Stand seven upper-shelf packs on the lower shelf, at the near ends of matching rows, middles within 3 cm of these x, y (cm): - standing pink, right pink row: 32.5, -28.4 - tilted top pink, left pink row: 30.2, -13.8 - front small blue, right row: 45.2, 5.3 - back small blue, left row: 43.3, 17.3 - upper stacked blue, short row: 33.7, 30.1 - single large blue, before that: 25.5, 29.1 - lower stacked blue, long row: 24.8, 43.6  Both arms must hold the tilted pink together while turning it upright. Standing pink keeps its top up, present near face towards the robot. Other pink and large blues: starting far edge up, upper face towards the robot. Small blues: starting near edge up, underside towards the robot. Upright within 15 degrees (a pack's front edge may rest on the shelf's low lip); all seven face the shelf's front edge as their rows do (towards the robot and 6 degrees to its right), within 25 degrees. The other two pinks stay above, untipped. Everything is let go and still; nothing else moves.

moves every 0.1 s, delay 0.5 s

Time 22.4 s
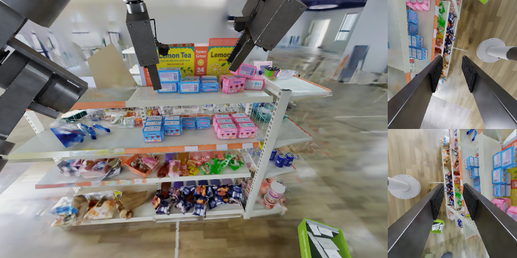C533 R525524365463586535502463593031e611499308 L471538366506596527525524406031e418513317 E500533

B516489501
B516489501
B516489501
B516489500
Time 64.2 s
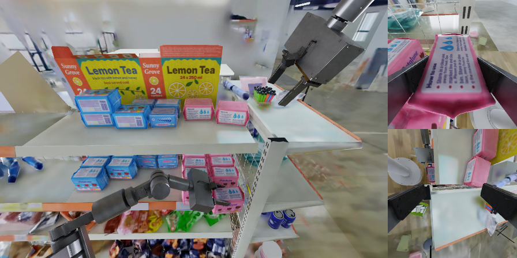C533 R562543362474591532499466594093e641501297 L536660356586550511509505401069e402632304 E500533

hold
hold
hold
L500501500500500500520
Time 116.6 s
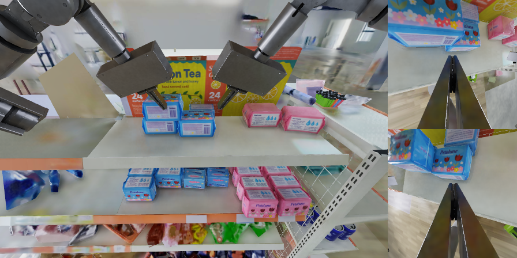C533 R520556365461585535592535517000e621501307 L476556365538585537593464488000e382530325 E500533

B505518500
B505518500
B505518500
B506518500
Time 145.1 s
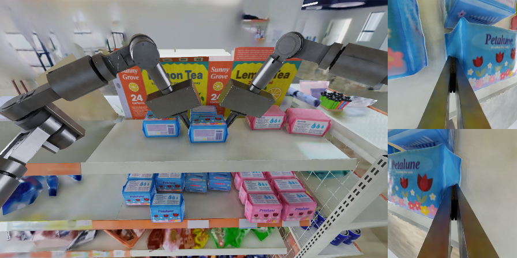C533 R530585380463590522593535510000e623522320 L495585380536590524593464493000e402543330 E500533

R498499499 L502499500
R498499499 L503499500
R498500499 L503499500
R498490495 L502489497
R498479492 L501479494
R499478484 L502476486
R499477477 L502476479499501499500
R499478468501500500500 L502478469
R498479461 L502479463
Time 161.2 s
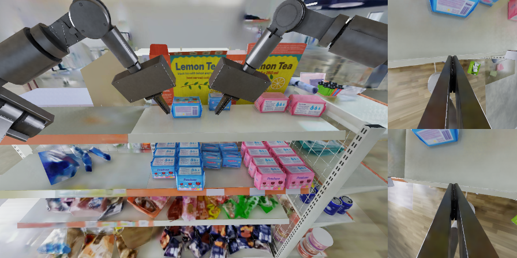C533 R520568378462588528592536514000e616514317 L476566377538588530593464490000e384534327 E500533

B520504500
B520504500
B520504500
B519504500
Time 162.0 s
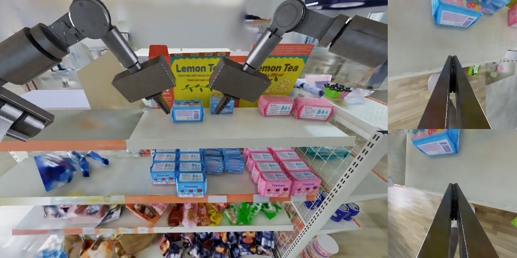C533 R520568378462588528592536514000e616514317 L476566377538588530593464490000e384534327 E500533

B519503501
B519504500
B519504500
B519504500
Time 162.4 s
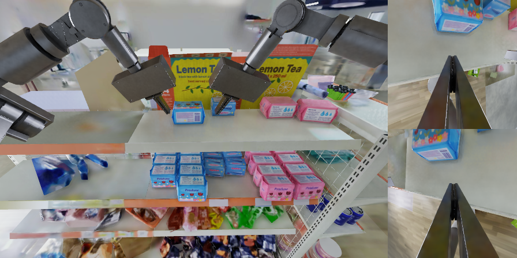C533 R520568378462588528592536514000e616514317 L476566377538588530593464490000e384534327 E500533

B519504500
B519504500
B519503500
B519503500
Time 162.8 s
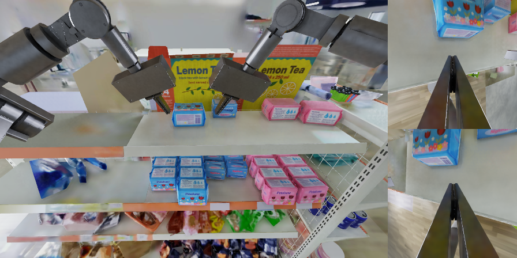C533 R520568378462588528592536514000e616514317 L476566377538588530593464490000e384534327 E500533

B519503500
B519504500
B519504500
B519504500
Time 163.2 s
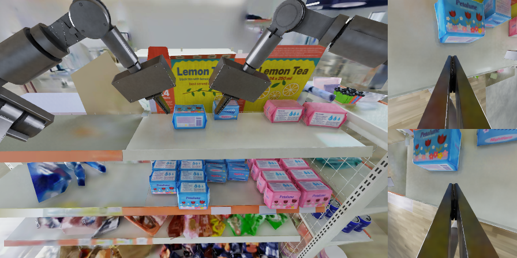C533 R520568378462588528592536514000e616514317 L476566377538588530593464490000e384534327 E500533

B519504500
B519503500
B519503500
B519503500
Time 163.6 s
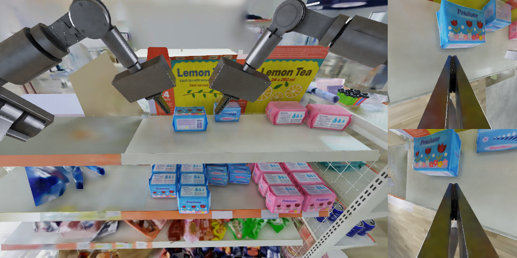C533 R520568378462588528592536514000e616514317 L476566377538588530593464490000e384534327 E500533

B519504500
B519504500
B519504500
B519504500
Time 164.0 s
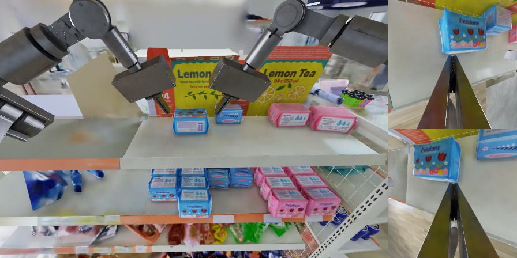C533 R520568378462588528592536514000e616514317 L476566377538588530593464490000e384534327 E500533

B515503500
B510502500
B505501500
hold
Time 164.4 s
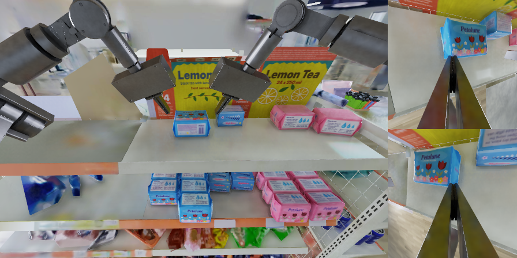C533 R520568378462588528592536514000e616514317 L476566377538588530593464490000e384534327 E500533

hold
hold
R499518508 L499519509500499499500
R498537516499500500500 L497537517
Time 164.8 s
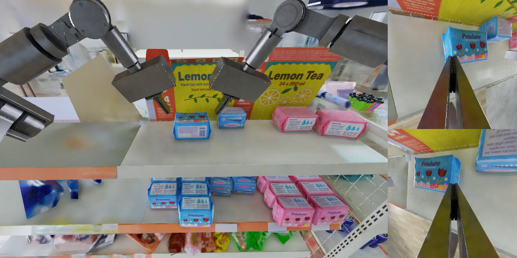C533 R520568378462588528592536514000e616514317 L476566377538588530593464490000e384534327 E500533

R499539516 L496539516
R499532512 L498531512
R497522508 L502522509
R494515506 L506516506
R490508503 L509508503
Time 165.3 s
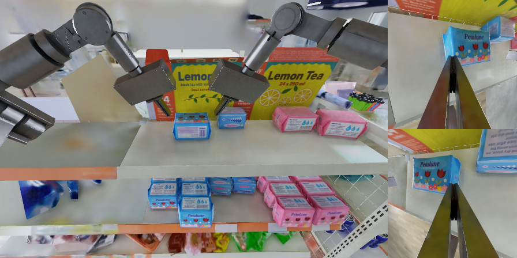C533 R520572380462588527592536515000e616516318 L476571379538588530592463491000e383537327 E500533

R488503500 L512502501
R486501499 L514500501
R487500500 L514500501
R492500499 L508500500
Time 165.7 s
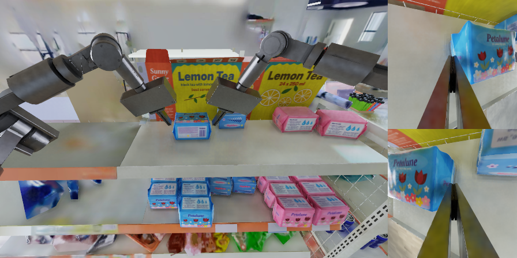C533 R519584384462588527592536514000e614523322 L475583384538588530592463491000e382545329 E500533

R497500499 L503500499
R498499499
R498499499
R498500499 L502499500
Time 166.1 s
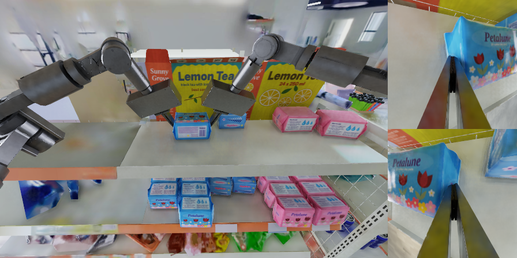C533 R515585385463589527593535514000e611524323 L479585385537588530593464491000e386546330 E500533

R498500499 L502499500
R498499499 L502499500
R498500499
R498490496 L502489497500499500500
R498479493 L501479494
R499477484 L503476485
R500477477 L503477478
R502478468500501501500 L504478470500501499500
R502479461 L505478464500502499500
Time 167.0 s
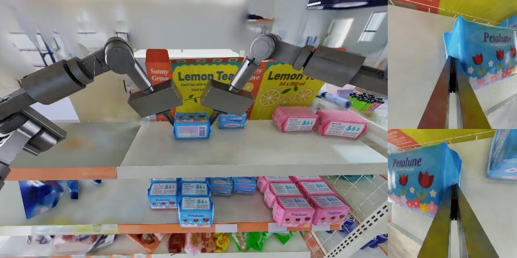C533 R514585385463589527593534513000e609523323 L480585385536588530593465492000e387544330 E500533

R501487476 L504487478
R499495495 L502496496
R498499500 L502499500
R498499499 L502499500
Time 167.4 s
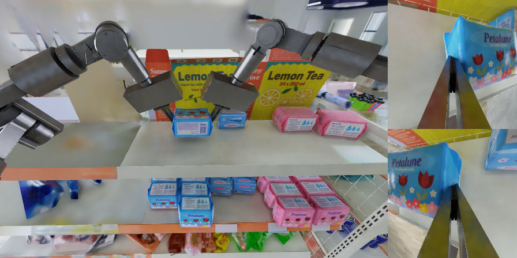C533 R515577378464589527593534513000e611518320 L480576378535589530593465492000e387539329 E500533

R498499499 L502499500
hold
R498499499
R498499499 L502499500
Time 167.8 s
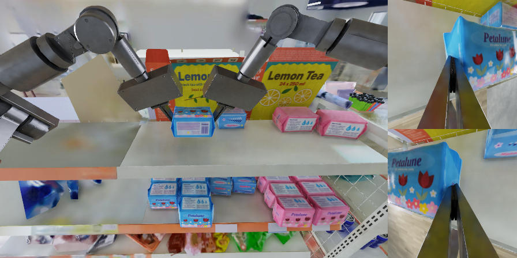C533 R515572370463589528593535512000e615513317 L481571371536588530593465491000e386536327 E500533

R498499499 B496503500
R498500499 B492506500
L502499499 B488508500
R498499499 B485510500
R498499499 B484510500
B483511500
B483510500
B483510500
R498499499 B483510500
R498499499 B484510500
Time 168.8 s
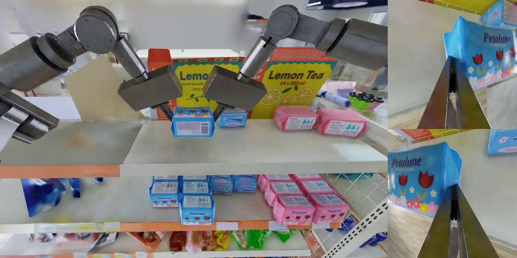C533 R515572370463589528593535512000e615513317 L481571371536588530593465491000e386536328 E500533

B484511500
B484511500
B483511500
B483510500
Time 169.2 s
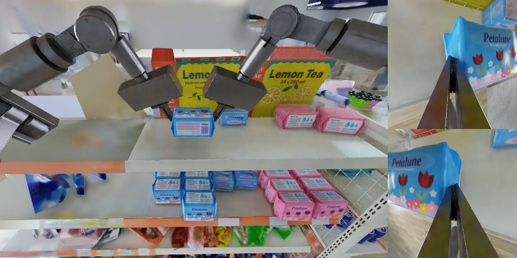C533 R515572370463589528593535512000e615513317 L481571371536588530593465491000e386536328 E500533

B483510500
B483510500
R498499499 B483510500
B483510500
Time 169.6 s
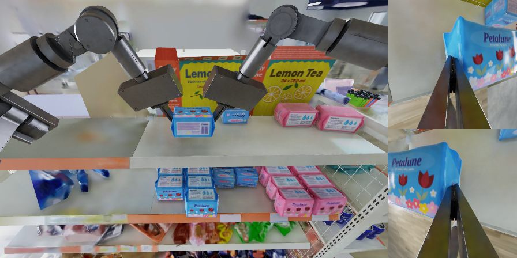C533 R515572370463589528593535512000e615513317 L481571371536588530593465491000e386536328 E500533

B484510500
B484510500
R498499500 B484510500
R498499499 B483510500
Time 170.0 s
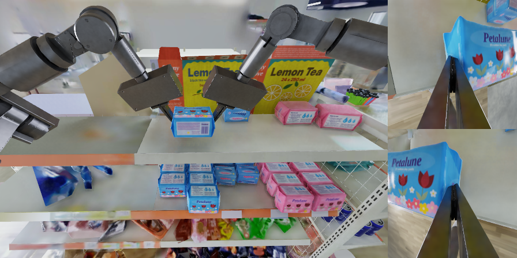C533 R515572370463589528593535512000e615513317 L481571371536588530593465491000e386536328 E500533

B483511500
B483511500
B483511500
B483510500
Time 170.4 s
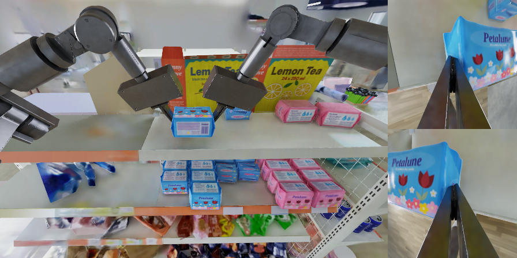C533 R515572370463589528593535512000e615513317 L481571371536588530593465491000e386536328 E500533

B484510500
B484510500
B484510500
B483510500
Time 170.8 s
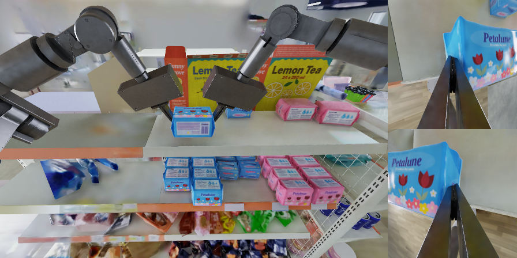C533 R515572370463589528593535512000e615513317 L481571371536588530593465491000e386536328 E500533

B483510500
B483510500
B483510500
B483511500
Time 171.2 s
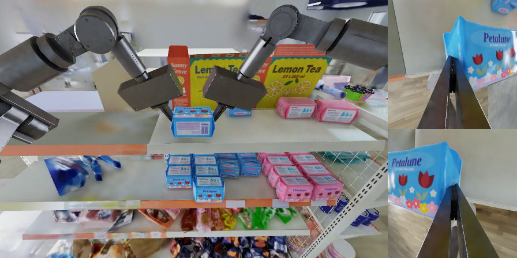C533 R515572370463589528593535512000e615513317 L481571371536588530593465491000e386536328 E500533

B483511500
B483511500
B484510500
B484510500
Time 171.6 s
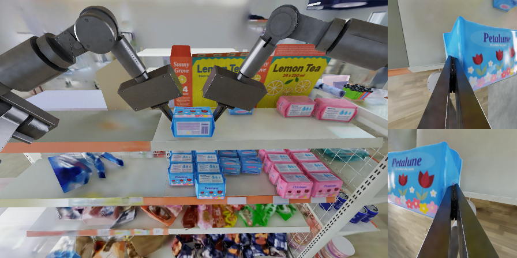C533 R515572370463589528593535512000e615513317 L481571371536588530593465491000e386536328 E500533

B484510500
B483510500
B483510500
R498500499 B483510500
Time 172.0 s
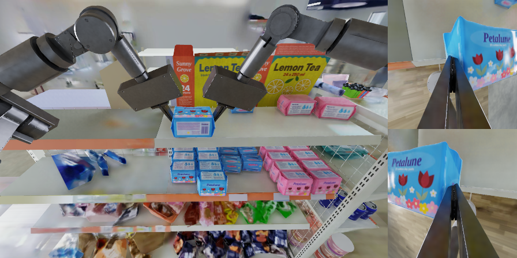C533 R515572370463589528593535512000e615513317 L481571371536588530593465491000e386536328 E500533

B483510500
R498499500 B483510500
R498499500 B484511500
R498499499 B484511500
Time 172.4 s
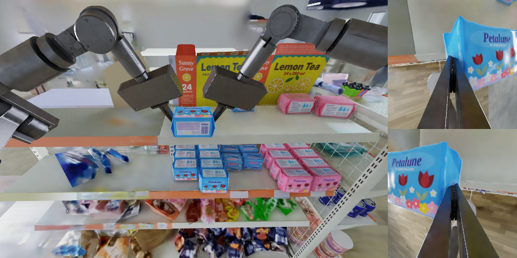C533 R515572370463589528593535512000e615513317 L481571371536588530593465491000e386536328 E500533

R499499499 B484511500
R498499499 B483510500
R498499499 B483510500
B483510500
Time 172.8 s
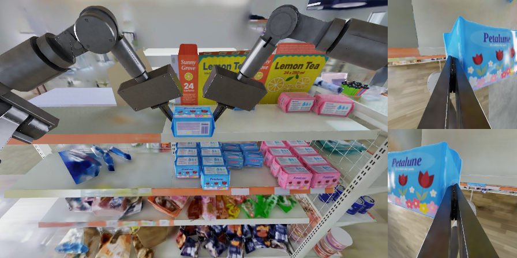C533 R515572370463589528593534512000e615513317 L481571371536588530593465491000e386536328 E500533

R498499499 B483510500
R498499499 B488508500
R498500499 B492505500
R498500499
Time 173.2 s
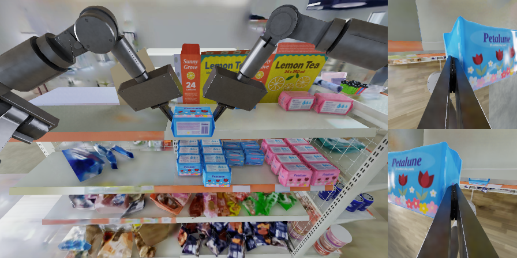C533 R515572370463589528593535512000e615513317 L481571371536588530593465491000e386536328 E500533

R498499499
R498499499
R498499499
R491521491497500500500 L495521492497500499500
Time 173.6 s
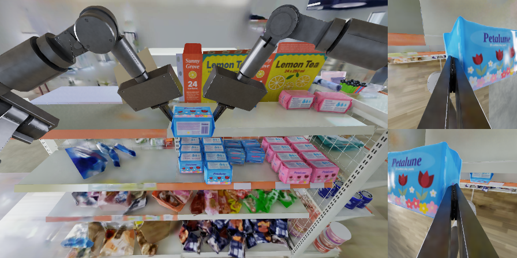C533 R515572370463589528593535512000e615513317 L481571371536588530593465491000e386536328 E500533

R483542482495500500500 L487543484495500499500
R486554487499500500500 L489555489499500499500
R491557495503499501500 L495557496503500499500
R495557501506499501500 L500558501505500499500
R497560502507500501500 L502560503507500499500
R499560503508499500500 L502560503508500500500
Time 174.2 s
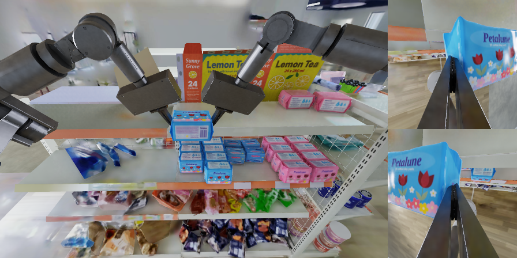C533 R513578368464590526593534511000e614515318 L479577368536589528593465492000e383540328 E500533

R498560503508499500500 L502560503508500500500
R497557503511499500500 L502558503511500499500
R498555503514499501500e482512507 L502556503514500499500
R497551503518499501500e476518509 L502552504518500500500
